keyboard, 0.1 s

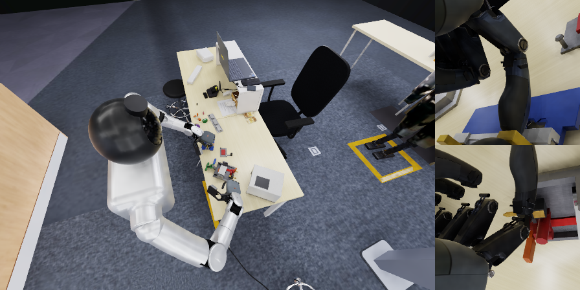R 34 1010 334, -34 94 2, 6 0 100, 37, tips 22 90 51, 6 151 132, -22 87 78, -43 102 82, -63 120 75. L -71 1061 698, 1 99 13, -98 -1 18, 4, tips 21 -61 65, 13 -121 128, -18 -101 59, -38 -117 63, -56 -130 67. Camera 1081, 0 83 56, 100 0 0

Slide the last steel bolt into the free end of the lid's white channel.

R> z2 L> w1 x4
